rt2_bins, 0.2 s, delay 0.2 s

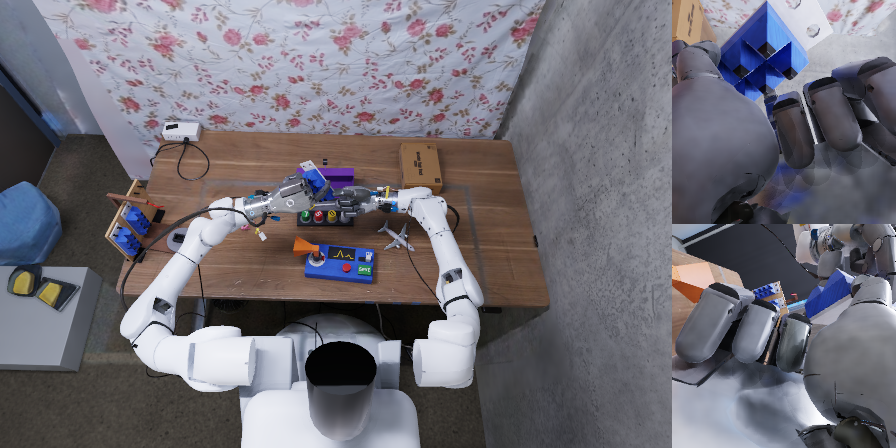R 519 13 288, -55 72 42, -29 -64 71, 50, tips -63 -135 230, -62 -198 232, -21 -142 134, -1 -145 130, 17 -145 120. L 541 50 322, 89 -38 -24, -12 -72 69, 51, tips -81 138 217, -83 204 217, -35 150 115, -16 152 116, 7 158 113. Camera -142 16 1306, 49 -2 -87, 0 -100 2

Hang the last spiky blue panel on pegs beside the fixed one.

0 128 128 129 128 128 128 130 128 128 128 128 128 128 128 128 128 128 128 128 128 128 128 128 128 129 128 128 128 191 128 128 128 128 128 128 128 128 128 128 128 128 128 128 128
